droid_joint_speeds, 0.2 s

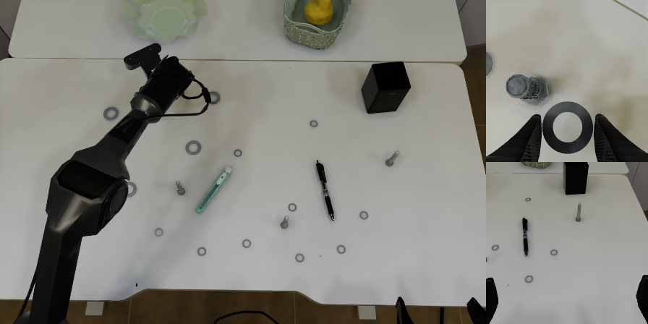R joints 3 -1 -27 -2 64 -1, 103 -306 248, 87 5 -50, 6 -100 1, 100. L joints -21 140 -122 29 64 -68, 542 210 82, 36 31 -88, 61 -79 -3, 36. Camera 21 -19 942, 39 3 -92, 7 -100 0

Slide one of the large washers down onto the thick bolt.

[0.00, 0.00, 0.00, 0.00, 0.00, 0.00, 0.00, 0.18, -0.37, 0.50, -0.22, -0.46, 0.79, 0.70]
